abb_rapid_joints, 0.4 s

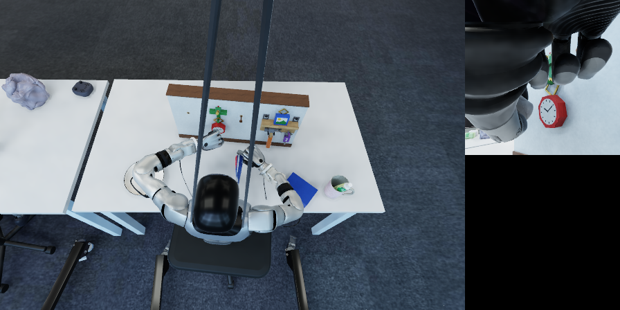R joints -22 -48 44 13 -39 -27 -36, 321 -50 119, 5 87 -50, 44 43 79, 16, tips -41 78 127, -38 108 127, -32 75 77, -47 78 73, -57 81 60. L joints -62 63 -76 -6 66 -5 9, 370 64 164, 63 -1 -77, 14 -98 13, 37, tips 12 73 133, 10 123 131, 14 81 76, 29 84 75, 42 84 66. Camera -196 -47 1057, 48 3 -88, 9 -100 2
T_ROB_R: MoveAbsJ [-22.1,-47.5,44.5,13.4,-39.0,-26.9,-35.6], vmax, fine, tool0;
T_ROB_R: g_MoveTo 16.3;
T_ROB_R: Set_thumb [-40.9,78.0,127.0];
T_ROB_R: Set_index [-38.4,107.7,127.0];
T_ROB_R: Set_middle [-32.5,75.1,77.3];
T_ROB_R: Set_ring [-47.2,78.0,73.1];
T_ROB_R: Set_little [-57.1,80.8,60.0];
T_ROB_L: MoveAbsJ [-62.3,62.8,-75.9,-6.3,65.7,-5.2,9.3], vmax, fine, tool0;
T_ROB_L: g_MoveTo 36.6;
T_ROB_L: Set_thumb [12.2,73.0,132.8];
T_ROB_L: Set_index [10.0,122.7,131.1];
T_ROB_L: Set_middle [13.9,81.5,76.5];
T_ROB_L: Set_ring [29.1,83.9,74.8];
T_ROB_L: Set_little [42.4,84.5,66.2];

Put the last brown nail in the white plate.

T_ROB_R: g_MoveTo 0.0;
T_ROB_R: Set_thumb [-40.8,77.7,127.3];
T_ROB_R: Set_index [-38.4,107.4,126.9];
T_ROB_R: Set_little [-57.0,80.8,59.9];
T_ROB_L: MoveAbsJ [-72.5,48.5,-76.5,5.8,66.6,-10.6,6.3], vmax, fine, tool0;
T_ROB_L: g_MoveTo 40.5;
T_ROB_L: Set_thumb [12.3,73.4,132.7];
T_ROB_L: Set_index [10.1,122.4,131.0];
